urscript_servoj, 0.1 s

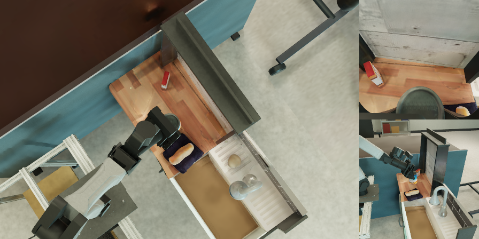R joints 17 75 31 9 9 6, 337 77 98, 82 8 -56, 10 -99 1, 62. Camera 292 -45 1339, 7 9 -99, 82 -57 0
servoj([0.2880, 1.3142, 0.5462, 0.1589, 0.1560, 0.0991])
rq_move(41)

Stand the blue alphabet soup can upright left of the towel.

servoj([0.3699, 1.2226, 0.5020, 0.0392, 0.1839, 0.1394])
rq_move(80)
